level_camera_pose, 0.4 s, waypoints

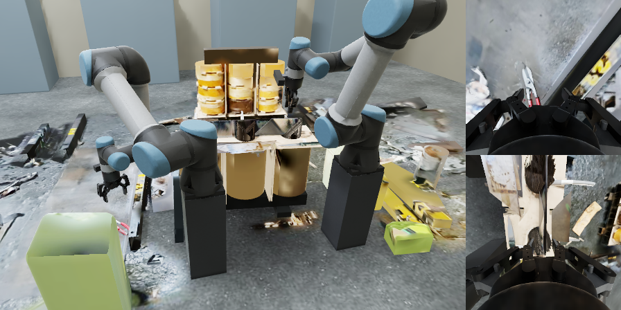R 249 509 1378, -4 97 22, -12 -22 97, 40. L -548 917 1263, 0 100 -1, 73 0 68, 85. Camera 653, 0 48 88, 100 0 0
R562627594496597522488478597040 L363729566500600499573500568085

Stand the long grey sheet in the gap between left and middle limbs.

R562627594496597522488477597040 L363746549500600499564501577085
